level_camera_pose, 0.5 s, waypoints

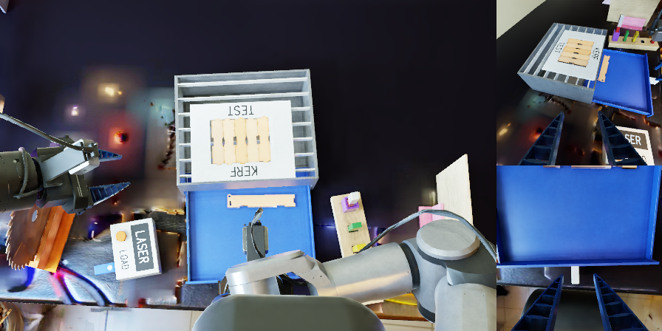R 14 1082 52, -1 99 16, 100 0 5, 40. L -220 955 234, 75 60 26, 32 0 -95, 45. Camera 1142, 0 97 25, 100 0 0
R504771263499599516600500505040 L445739309575560526532500405045

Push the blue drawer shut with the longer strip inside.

R503775260499599514600500505040 L445739309575560526532500405046
